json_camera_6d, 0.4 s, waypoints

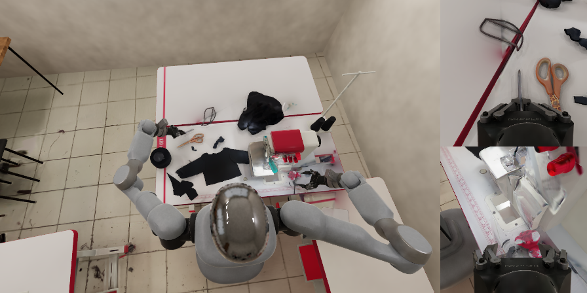R 472 193 1219, -51 9 86, 42 -84 34, 75. L -243 -93 1417, 59 2 80, 44 83 -35, 6. Camera 1285, -2 -39 -92
{"right": {"position": [0.472, 0.193, 1.219], "rotation": [-0.752, -0.534, -0.386, 0.422, -0.841, 0.340], "gripper": 0.075}, "left": {"position": [-0.243, -0.093, 1.417], "rotation": [0.672, -0.563, -0.481, 0.442, 0.826, -0.350], "gripper": 0.006}}

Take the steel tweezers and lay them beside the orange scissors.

{"right": {"position": [0.478, 0.183, 1.231], "rotation": [-0.752, -0.532, -0.390, 0.419, -0.842, 0.341], "gripper": 0.075}, "left": {"position": [-0.242, -0.090, 1.422], "rotation": [0.674, -0.562, -0.479, 0.438, 0.827, -0.354], "gripper": 0.000}}
